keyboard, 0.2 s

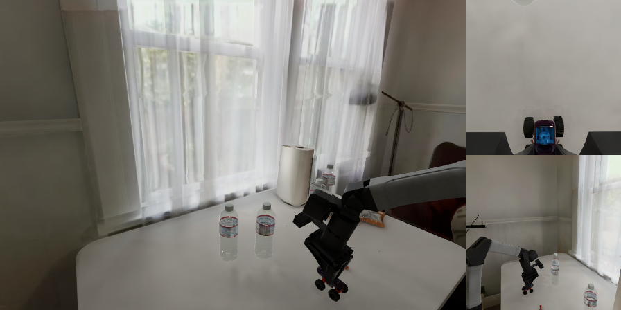R 271 480 486, -15 96 23, 81 -2 59, 24. Camera 551, 0 28 96, 100 -1 0

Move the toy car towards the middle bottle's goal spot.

> d2 f4 s37 x24
